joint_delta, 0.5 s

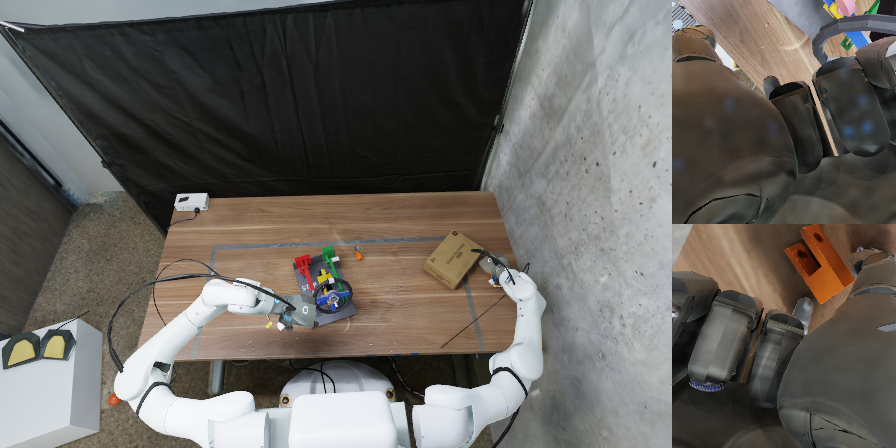R joints -27 -59 -26 -48 -75 34 0, 573 -623 14, 8 -49 -87, -99 -14 -1, 44, tips -45 -139 233, -43 -193 235, -13 -144 130, 6 -146 130, 25 -150 123. L joints 20 68 29 -134 12 -50 -59, 327 114 238, 22 18 -96, 19 -97 -14, 50, tips -40 134 237, -40 193 237, -12 143 138, 9 144 134, 28 149 125. Camera -86 2 1391, 56 -1 -83, -4 -100 -2

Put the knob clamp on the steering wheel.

R502503498505497498496456t506489497i504514497 L500500500500500500500501t500500500r500500500l500500500
